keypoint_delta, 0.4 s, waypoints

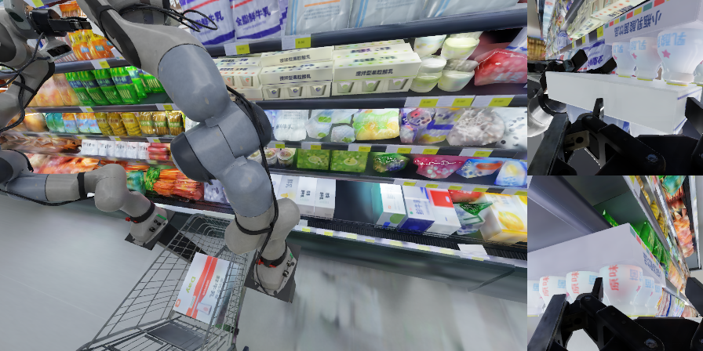R -469 151 810, -58 63 53, -68 -1 -74, 88. L -603 95 840, 95 23 19, -22 12 97, 88. Camera 442, -14 76 63, 98 18 0

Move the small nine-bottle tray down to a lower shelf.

R485493498491494502494492499 L504503472509497490498494489
